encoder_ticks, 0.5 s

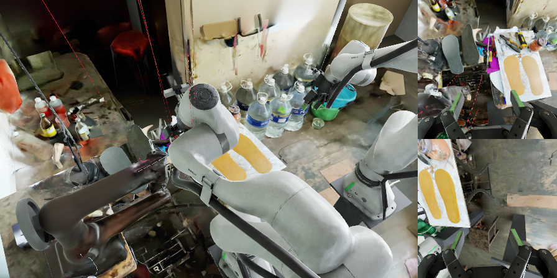R joints 27 -27 -36 -161 14 139 -14, 368 -270 181, 6 41 -91, 0 -91 -41, 90. L joints 4 -63 7 -161 1 126 10, 347 353 397, 48 -2 -88, -1 -100 2, 90. Camera -266 591 1173, 55 -30 -78, -47 -88 1
2359,1745,1638,217,2210,3629,1889,90,2094,1326,2126,214,2056,3486,2163,90

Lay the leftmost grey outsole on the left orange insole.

2354,1740,1641,209,2205,3632,1890,91,2094,1326,2126,214,2056,3486,2163,90
